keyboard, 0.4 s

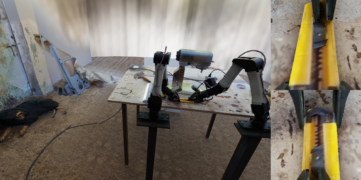R 431 618 983, -85 50 16, 19 2 98, 8. L 349 633 1007, 82 55 -16, -18 -1 -98, 42. Camera 649, 0 48 88, 100 0 0

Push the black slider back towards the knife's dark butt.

R> a17 f1 w4 x1 L> x42
